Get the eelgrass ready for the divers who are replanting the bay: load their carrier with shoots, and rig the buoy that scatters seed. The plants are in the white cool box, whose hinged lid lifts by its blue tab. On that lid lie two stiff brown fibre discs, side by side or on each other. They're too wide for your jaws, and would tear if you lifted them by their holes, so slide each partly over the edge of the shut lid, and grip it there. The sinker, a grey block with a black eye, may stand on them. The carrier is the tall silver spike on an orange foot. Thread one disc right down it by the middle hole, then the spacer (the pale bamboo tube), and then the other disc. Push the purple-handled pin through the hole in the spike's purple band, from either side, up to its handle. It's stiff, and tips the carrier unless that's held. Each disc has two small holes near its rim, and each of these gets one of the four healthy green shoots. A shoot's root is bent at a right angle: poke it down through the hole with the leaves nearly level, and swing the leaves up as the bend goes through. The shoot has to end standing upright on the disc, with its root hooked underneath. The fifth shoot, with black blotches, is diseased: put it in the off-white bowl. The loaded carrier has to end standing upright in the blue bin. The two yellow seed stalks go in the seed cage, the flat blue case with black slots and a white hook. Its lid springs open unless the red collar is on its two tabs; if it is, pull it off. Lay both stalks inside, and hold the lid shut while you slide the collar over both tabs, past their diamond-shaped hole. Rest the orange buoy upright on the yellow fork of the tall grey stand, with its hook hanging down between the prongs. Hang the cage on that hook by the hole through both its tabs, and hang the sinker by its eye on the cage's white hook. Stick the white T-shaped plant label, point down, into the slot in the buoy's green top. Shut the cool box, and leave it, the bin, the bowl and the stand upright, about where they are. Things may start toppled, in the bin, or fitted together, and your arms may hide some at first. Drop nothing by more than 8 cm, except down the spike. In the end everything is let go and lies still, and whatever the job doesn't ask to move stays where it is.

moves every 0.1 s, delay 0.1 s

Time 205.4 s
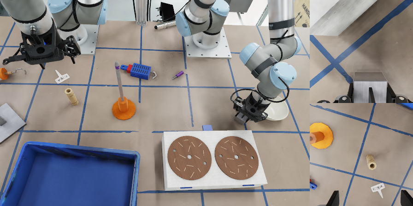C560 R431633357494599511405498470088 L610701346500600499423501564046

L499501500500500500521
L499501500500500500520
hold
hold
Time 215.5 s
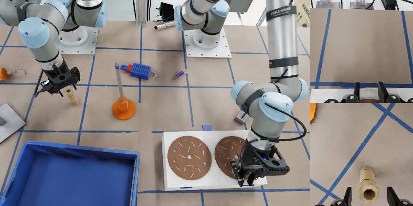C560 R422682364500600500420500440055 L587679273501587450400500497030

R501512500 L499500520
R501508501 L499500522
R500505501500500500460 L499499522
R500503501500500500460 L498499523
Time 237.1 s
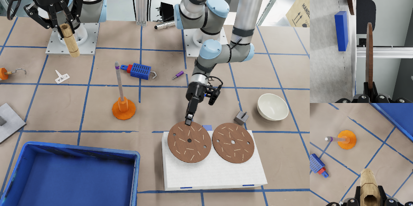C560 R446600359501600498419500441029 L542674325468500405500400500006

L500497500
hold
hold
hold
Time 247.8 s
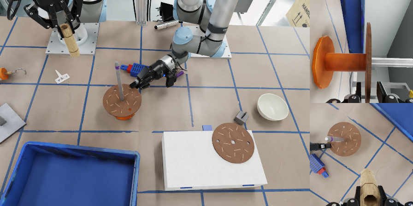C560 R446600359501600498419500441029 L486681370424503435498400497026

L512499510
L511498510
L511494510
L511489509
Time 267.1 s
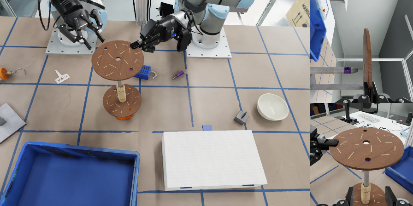C560 R460625374561550438429499429050 L489619367424498435501400502006

L496516502
L498517501
L499517500
L499518500
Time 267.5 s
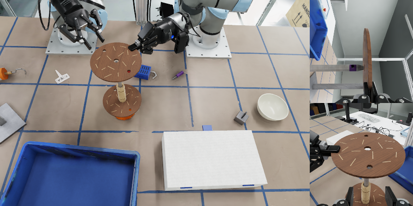C560 R460625374561550438429499429050 L488623368424498435501400502006

L500519500
L500521500
L500523501
L500525501
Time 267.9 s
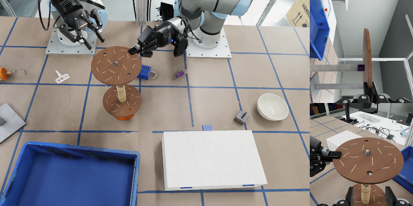C560 R460625374561550438429499429050 L488627368424498435501400502006

L500525500
L500526500
L500526500
L500526500
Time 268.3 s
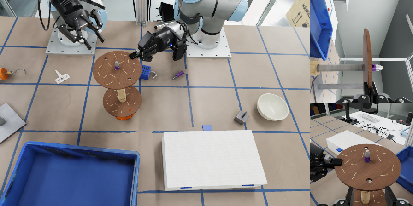C560 R460625374561550438429499429050 L488632368424498435501400502006

L500526500
L500526501
L500526501
L500526501
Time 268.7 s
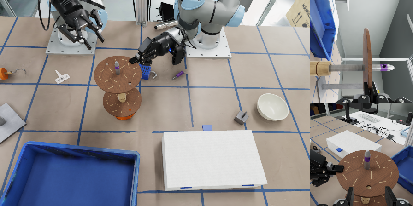C560 R460625374561550438429499429050 L488638368424498435501400502006

L500526500
L500526500
L500526500
L500526500
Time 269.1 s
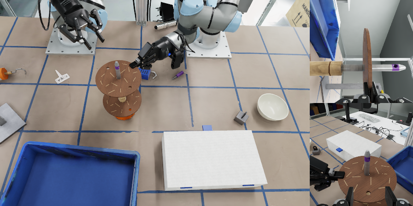C560 R460625374561550438429499429050 L488644368424498435501400502006

L500526501
L500524501
L500523501
L500519501
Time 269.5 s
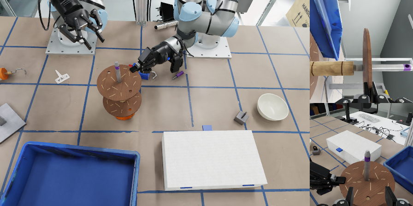C560 R460625374561550438429499429050 L488650368424498435501400502006

L500517500
L500512500
L500508500
L500505501499500500520
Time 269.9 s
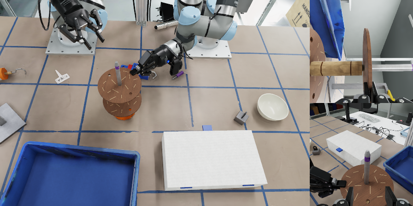C560 R460625374561550438429499429050 L488654368424498435501400502006

L500503501499500500520
L500502501500500500520
L500501500500500500520
L500500500500500500512
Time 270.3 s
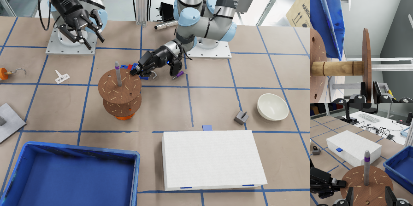C560 R460625374561550438429499429050 L488655368424498435501400502020

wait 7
L504500505
L509500508
L513501512
L515501513
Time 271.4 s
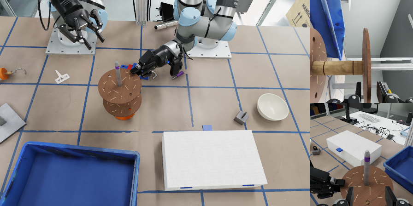C560 R460625374561550438429499429050 L488655368424498435501400502026

L513500512
L513499511498501497500
L512498511497501493500
L510499508497501493500
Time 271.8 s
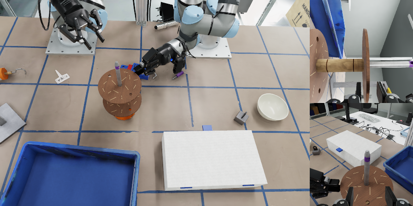C560 R460625374561550438429499429050 L492655371424498435501400503026

L508497507494502487519
L507496506491503482519
L506494506488504477519
L506492505485504474519
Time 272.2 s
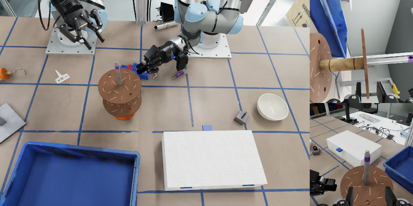C560 R460625374561550438429499429050 L494655373423503437491401507032

L506491505484505472507
L506491505484505471500
L506490505484505470500
L506490505484505470500
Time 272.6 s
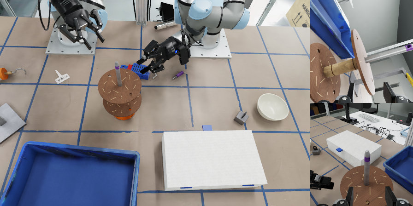C560 R460625374561550438429499429050 L495653375422512438469407521045

L506490505484505470500
L507491505484505470500
L507491505484505470500
L506491505484505470500
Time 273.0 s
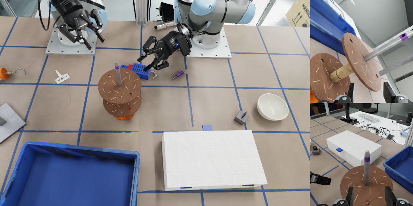C560 R460625374561550438429499429050 L496651376424523439449421534045

L505493504488504477500
L503495503492503484500
L502497502495502491500
L501498501498501495500
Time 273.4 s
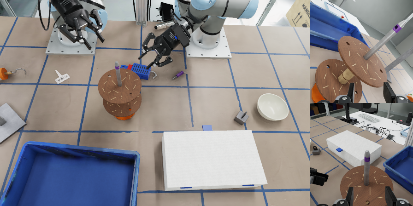C560 R460625374561550438429499429050 L498649377428531439436437544045

hold
hold
hold
hold
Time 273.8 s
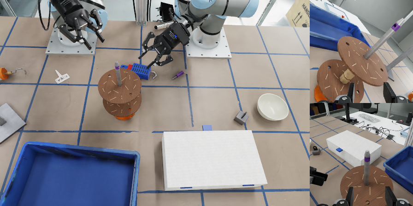C560 R460625374561550438429499429050 L498649377428533439434440545045

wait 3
L501502500
L505506499499499497500
L511513499499499494500
L518522498499498489500
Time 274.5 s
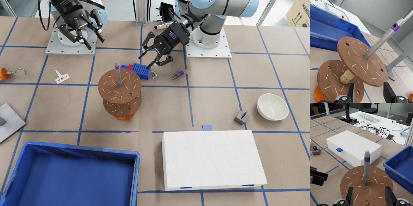C560 R460625374561550438429499429050 L498649377428533439434440545045

L526531499499498484500
L534539501500499479500
L540546504501500475500
L546552508502501471500
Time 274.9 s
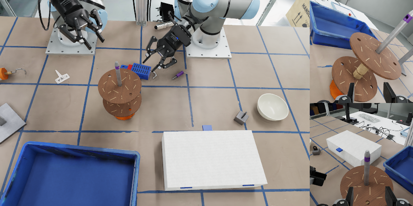C560 R460625374561550438429499429050 L503655376434541437426449545045

L550556513503503468500
L554558519505506466500
L555558525506509465500
L556556532508512465500
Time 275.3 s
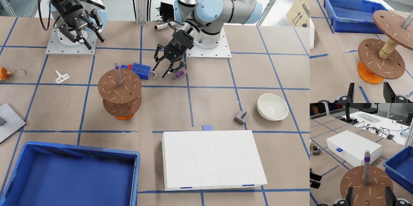C560 R460625374561550438429499429050 L515668379445557439417469546045

L554553538510514466500
L552549543512517468500
L549544546513519470500
L545539548514521473500
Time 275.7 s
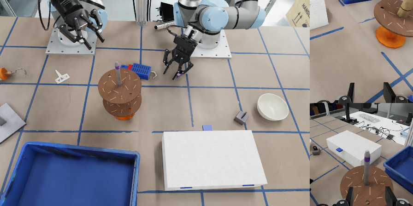C560 R460625374561550438429499429050 L528681386458575449416490554045

L541533549515521476500
L535527548515521480500
L530522545514520484500
L525516540512518487500
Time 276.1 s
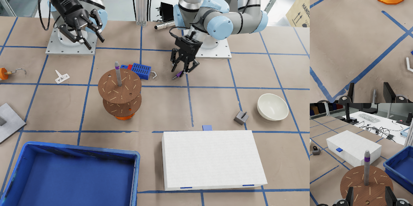C560 R460625374561550438429499429050 L538689398468588464426501567045

L519512533510515490500
L513508524508511493500
L508505516505507496500
L505503510503504498500
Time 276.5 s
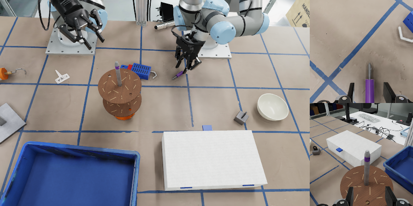C560 R460625374561550438429499429050 L544692405473593476435501576045

L503502506
L501502503
L501501502
hold
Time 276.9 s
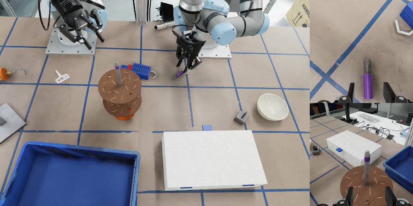C560 R460625374561550438429499429050 L544693407474594478437501578045

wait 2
R504503496
R507506492
R511509489
R513511487
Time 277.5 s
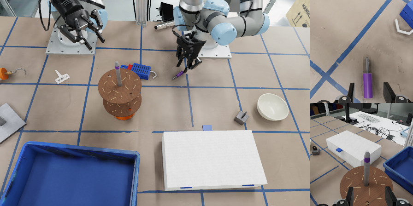C560 R461625373561550438429499429050 L545693407474594478437501578045

R514512486
R515513486
R515513485
R516514485
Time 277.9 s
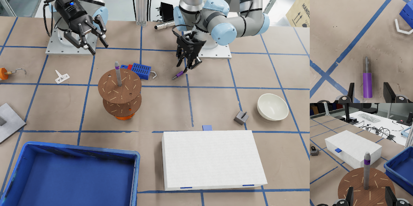C560 R464628370561550438429499429050 L545693407474594478437500578045

R516514485
R516514485
R516514485
R516513485
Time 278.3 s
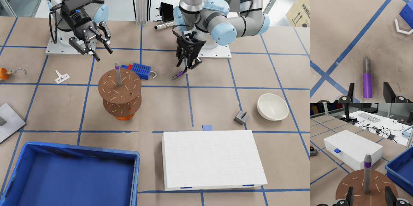C560 R468631366561550438429499429050 L545693407474594479437500578045

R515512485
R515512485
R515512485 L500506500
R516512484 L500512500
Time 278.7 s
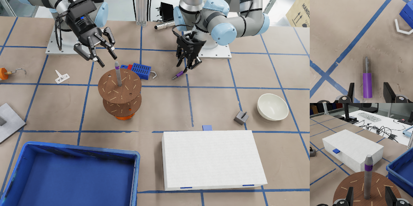C560 R471634363561550438429499429050 L545693407474594478437500578045

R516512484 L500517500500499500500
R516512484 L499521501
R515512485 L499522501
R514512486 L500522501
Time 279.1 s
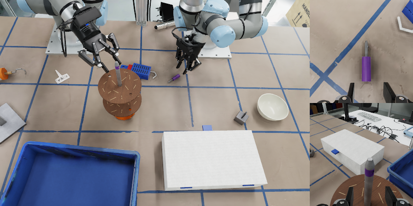C560 R475637359561550438429499429050 L545696407474594478437500578045

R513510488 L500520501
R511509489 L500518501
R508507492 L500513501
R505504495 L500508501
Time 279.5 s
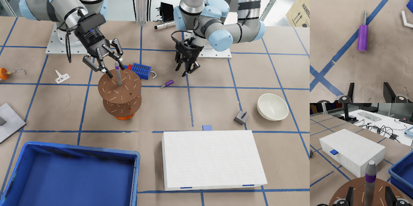C560 R478639356561550438429499429050 L544701407474594478437500577045

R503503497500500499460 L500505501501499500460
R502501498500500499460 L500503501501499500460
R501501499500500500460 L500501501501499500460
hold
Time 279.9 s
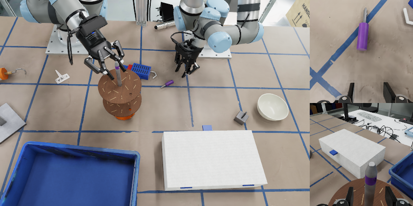C560 R479640355561550438429499430046 L544703407474594478436500577039

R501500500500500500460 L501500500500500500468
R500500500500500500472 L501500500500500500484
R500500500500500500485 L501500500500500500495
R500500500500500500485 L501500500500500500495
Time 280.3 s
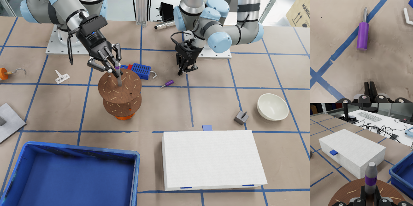C560 R479640355561550438429499430015 L544703407474594479436500577004

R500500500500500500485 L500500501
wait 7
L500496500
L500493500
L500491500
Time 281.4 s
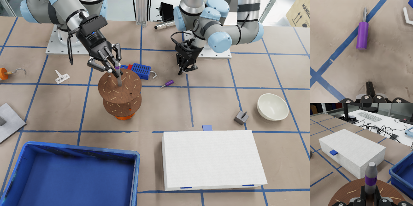C560 R479640355561550438429499430015 L544703408474594479436500577000

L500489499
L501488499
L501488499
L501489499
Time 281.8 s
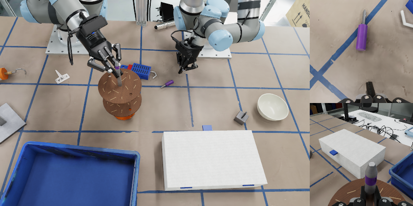C560 R479640355561550438429499430015 L544700408474594479436500577000

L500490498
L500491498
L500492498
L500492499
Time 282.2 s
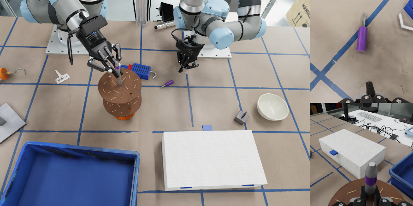C560 R479640355561550438429499430015 L545698408474594479436500577000

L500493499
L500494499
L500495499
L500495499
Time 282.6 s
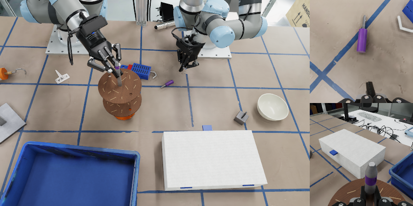C560 R479640355561550438429499430015 L545696408474594479436500577000

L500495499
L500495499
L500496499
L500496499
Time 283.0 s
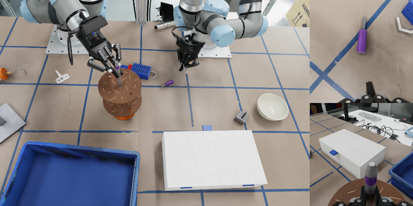C560 R479640355561550438429499430015 L545695408474594479436500577000

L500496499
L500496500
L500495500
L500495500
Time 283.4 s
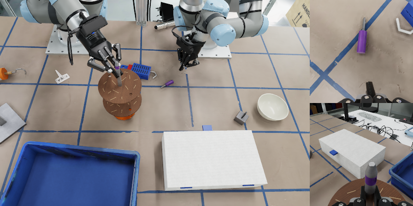C560 R479640355561550438429499430015 L545694408474594479436500577000

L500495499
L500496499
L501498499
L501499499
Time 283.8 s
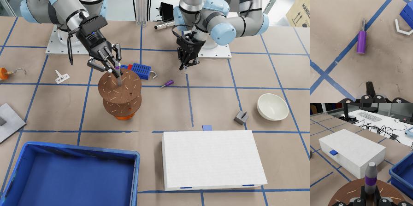C560 R479640355561550438429499430015 L544693408474594479436500577000

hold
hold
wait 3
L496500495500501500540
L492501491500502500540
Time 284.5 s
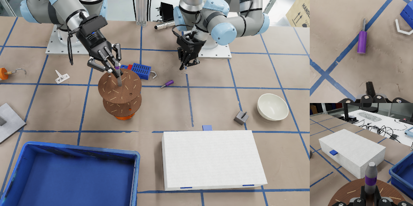C560 R479640355561550438429499430015 L545693408474594479436500577000

L488502488500503500540
L486503486500503500540
L485504485500503500532
L484504484500503500516
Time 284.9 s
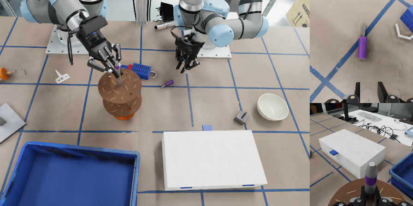C560 R479640355561550438429499430015 L542693405473594479438500578035

L484505483500503500505
L484505483500504500505
L484505483500504500500
L484504483500504500500
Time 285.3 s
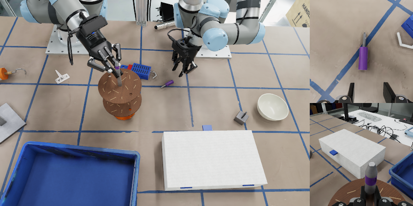C560 R479640355561550438429499430015 L539694401473594480440500580045

L484504483500504500500
L484504484500503499500
L484506484500503499500
L484507484500503499500
